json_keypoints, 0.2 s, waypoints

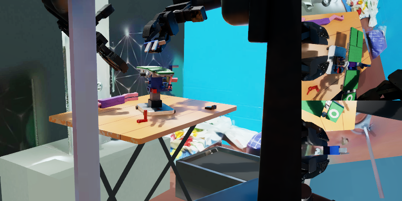R 291 109 249, -36 82 -45, -4 46 88, 22. L 446 113 154, -13 -70 -71, -98 17 0, 29. Camera -696 858 311, 78 -60 -20, -61 -79 0
{"right": {"points": [333.8, 10.6, 303.2, 291.6, 99.1, 231.0, 289.7, 118.5, 267.9]}, "left": {"points": [461.5, 196.8, 239.0, 422.2, 117.5, 154.3, 470.5, 108.9, 154.1]}}

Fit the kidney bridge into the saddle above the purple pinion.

{"right": {"points": [348.9, 10.0, 318.6, 306.7, 95.9, 245.6, 302.8, 106.0, 262.4]}, "left": {"points": [461.3, 196.8, 239.0, 421.4, 117.7, 154.3, 470.7, 108.9, 154.0]}}
